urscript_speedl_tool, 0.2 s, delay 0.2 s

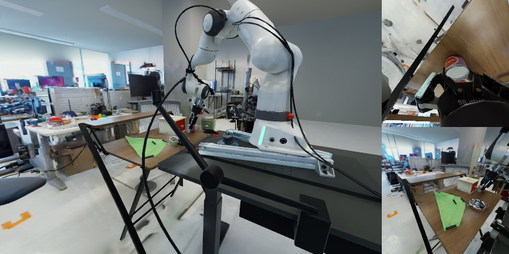R -6 299 1141, -34 94 -4, 13 0 -99, 66. Camera 335, 0 25 97, 100 0 0

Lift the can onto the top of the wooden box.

speedl(in_tool([-0.028, 0.028, -0.138, 0.05, -0.01, 0.17]), a=5)
rq_move(185)
